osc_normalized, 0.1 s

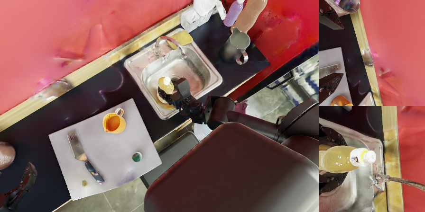R 391 -169 29, 80 4 -60, 0 -100 -7, 55. L 384 437 249, 76 -32 -57, -38 -92 2, 103. Camera 163 19 885, 18 -12 -98, -56 -83 0

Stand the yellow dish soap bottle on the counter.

[0.001, -0.001, 0.016, 0.000, 0.000, 0.000, 0.71, 0.000, 0.000, 0.000, 0.000, 0.000, 0.000, -1.00]
